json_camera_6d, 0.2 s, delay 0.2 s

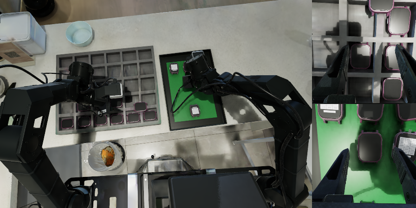R 157 -109 789, -6 -26 96, 99 -13 3, 58. L -150 -6 728, 53 14 83, 13 96 -25, 59. Camera 799, 0 -25 -97
{"right": {"position": [0.157, -0.109, 0.789], "rotation": [-0.122, -0.957, -0.263, 0.991, -0.134, 0.029], "gripper": 0.058}, "left": {"position": [-0.150, -0.006, 0.728], "rotation": [0.835, -0.246, -0.493, 0.134, 0.958, -0.252], "gripper": 0.059}}

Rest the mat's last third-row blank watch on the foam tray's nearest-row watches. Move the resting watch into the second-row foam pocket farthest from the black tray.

{"right": {"position": [0.152, -0.109, 0.798], "rotation": [-0.131, -0.955, -0.268, 0.989, -0.146, 0.037], "gripper": 0.058}, "left": {"position": [-0.075, 0.002, 0.736], "rotation": [0.855, -0.220, -0.469, 0.112, 0.962, -0.248], "gripper": 0.060}}
